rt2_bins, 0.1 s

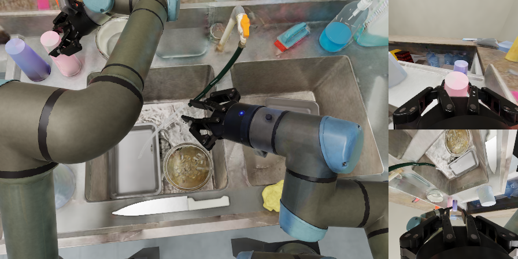R 387 21 617, 47 65 -60, -82 57 -2, 36. L 712 413 436, -23 85 -48, 97 26 0, 58. Camera 163 59 1175, 31 -7 -95, -10 -99 4

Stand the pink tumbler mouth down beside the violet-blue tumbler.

0 128 128 128 128 128 128 150 128 128 127 129 129 128 0
